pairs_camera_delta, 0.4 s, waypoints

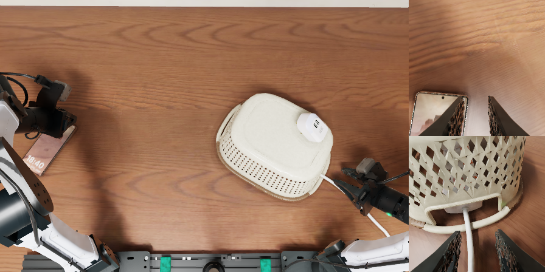R 344 102 858, -63 -37 68, 68 -69 25, 34. L -349 -46 875, 33 -9 94, 91 30 -29, 22. Camera 893, 1 -32 -95

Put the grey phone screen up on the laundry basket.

R: position x=+0 y=+0 z=+0 rotation rx=+0.0 ry=-0.1 rz=-0.1 grip=+1 | L: position x=-61 y=+26 z=-39 rotation rx=+3.1 ry=-7.3 rz=+8.9 grip=-1
